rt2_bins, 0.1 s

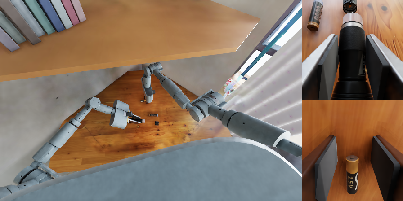R 562 -137 12, -1 0 -100, -100 -1 1, 35. L 396 -35 65, -21 -72 -66, -96 28 1, 26. Base. Head -15 60. Camera 73 -16 856, 49 -15 -86, -25 -97 3

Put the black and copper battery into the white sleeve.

0 128 128 128 128 128 128 255 128 128 128 128 128 128 255 128 128 128 128 128
